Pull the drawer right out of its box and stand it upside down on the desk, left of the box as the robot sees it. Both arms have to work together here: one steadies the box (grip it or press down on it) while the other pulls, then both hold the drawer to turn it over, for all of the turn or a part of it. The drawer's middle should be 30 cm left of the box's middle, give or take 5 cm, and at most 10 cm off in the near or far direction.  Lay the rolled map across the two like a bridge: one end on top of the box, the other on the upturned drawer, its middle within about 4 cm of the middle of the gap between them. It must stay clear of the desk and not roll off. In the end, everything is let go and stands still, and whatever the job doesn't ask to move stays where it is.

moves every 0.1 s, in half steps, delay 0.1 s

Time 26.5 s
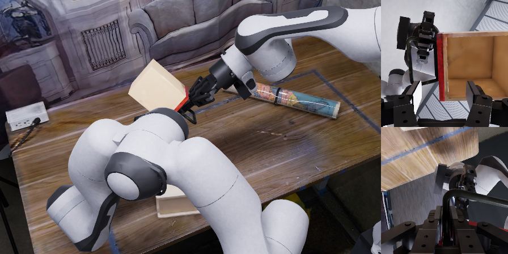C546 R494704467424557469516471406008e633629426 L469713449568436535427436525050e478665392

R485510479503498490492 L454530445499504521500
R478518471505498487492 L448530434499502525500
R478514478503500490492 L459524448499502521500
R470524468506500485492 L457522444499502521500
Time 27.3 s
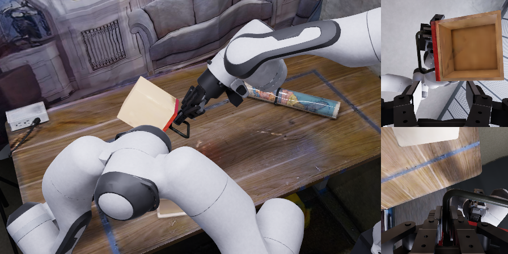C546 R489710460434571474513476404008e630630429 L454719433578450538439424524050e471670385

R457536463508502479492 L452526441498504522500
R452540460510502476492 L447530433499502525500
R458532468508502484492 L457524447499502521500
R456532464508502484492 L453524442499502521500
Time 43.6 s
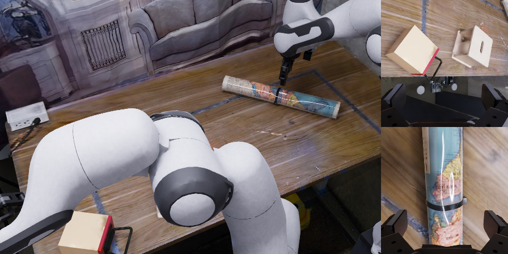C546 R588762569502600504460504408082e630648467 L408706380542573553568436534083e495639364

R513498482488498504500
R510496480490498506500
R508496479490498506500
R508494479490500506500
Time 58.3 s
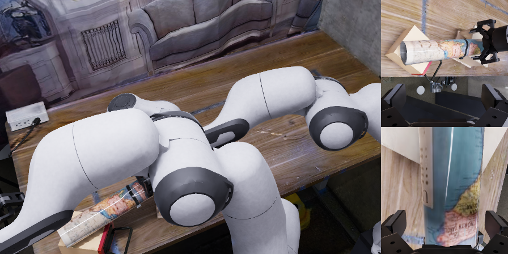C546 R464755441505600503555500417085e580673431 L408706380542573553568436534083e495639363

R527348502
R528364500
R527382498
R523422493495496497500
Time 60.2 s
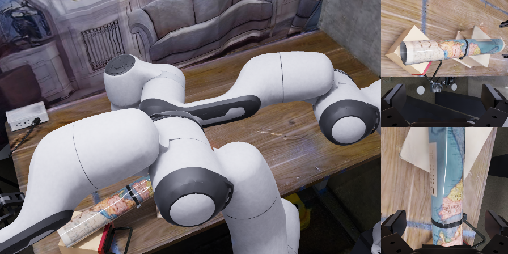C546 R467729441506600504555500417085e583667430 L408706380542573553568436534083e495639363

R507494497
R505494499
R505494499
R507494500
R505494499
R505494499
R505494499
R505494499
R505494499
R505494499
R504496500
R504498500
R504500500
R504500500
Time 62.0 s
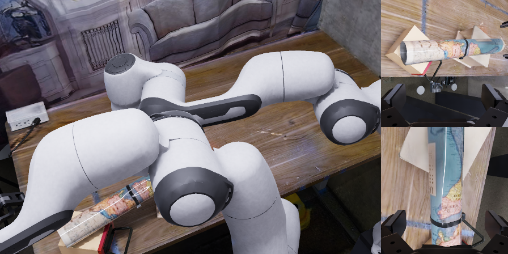C546 R467728441506600504555500417085e583667430 L408706380542573553568436534083e495639363

R504502500
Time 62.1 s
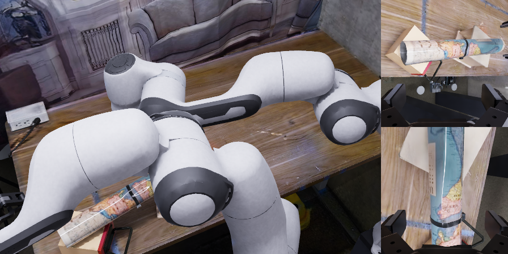C546 R467728441506600504555500417085e583667430 L408706380542573553568436534083e495639363

done
